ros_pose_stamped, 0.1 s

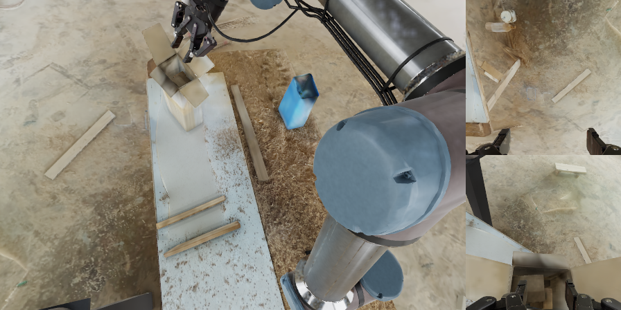R 608 -31 314, -5 50 -86, 86 46 21, 47. L 378 432 433, 47 -1 -88, 0 100 -1, 87. Camera 73 -13 773, 41 -17 -89, -21 -97 9
right_pose: {position: {x: 0.6079, y: -0.0309, z: 0.3139}, orientation: {x: -0.476, y: -0.840, z: -0.211, w: 0.152}}
right_gripper: {position: 0.0473}
left_pose: {position: {x: 0.3785, y: 0.4323, z: 0.4330}, orientation: {x: -0.002, y: 0.970, z: -0.006, w: 0.245}}
left_gripper: {position: 0.0875}

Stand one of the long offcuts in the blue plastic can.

right_pose: {position: {x: 0.6027, y: -0.0328, z: 0.3180}, orientation: {x: -0.563, y: -0.761, z: -0.212, w: 0.242}}
left_gripper: {position: 0.0876}
